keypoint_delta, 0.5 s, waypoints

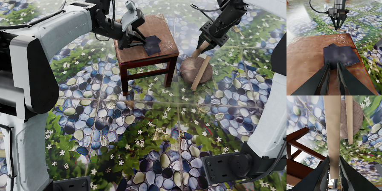R 252 467 423, -21 98 2, 72 17 -67, 24. L 3 413 413, 85 51 13, 15 0 -99, 20. Camera 677, 1 92 40, 100 -2 0

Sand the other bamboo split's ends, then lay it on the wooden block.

R488574505566512490536498528 L499516498495509493492513502
